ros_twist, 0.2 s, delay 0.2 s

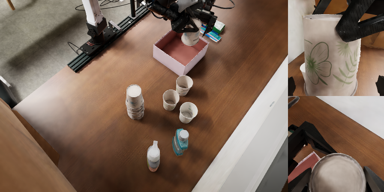R 418 -100 307, 59 56 -58, 69 -72 1, 54. L 407 -69 250, 25 -97 -1, -97 -25 2, 92. Camera 665 -661 871, -30 35 -89, 76 65 0

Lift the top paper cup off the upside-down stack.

right_twist: {linear: {x: -0.009, y: 0.030, z: 0.000}, angular: {x: 0.00, y: 0.00, z: 0.00}}
right_gripper: {position: 0.048}
left_twist: {linear: {x: 0.000, y: 0.000, z: 0.000}, angular: {x: 0.00, y: 0.00, z: 0.00}}
left_gripper: {position: 0.092}
